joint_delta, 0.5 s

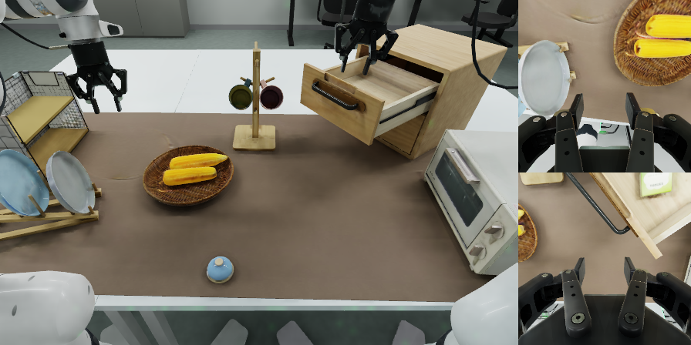R joints 12 1 2 -89 6 90 20, 528 -213 381, 0 10 -99, -7 -99 -10, 52. L joints 2 2 -1 -97 -3 86 -9, 510 418 278, -22 -8 -97, 23 -97 3, 51. Camera -191 6 671, 75 1 -66, 2 -100 0

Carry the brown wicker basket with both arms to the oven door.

R525503524449532577556501 L508538502504471524571501
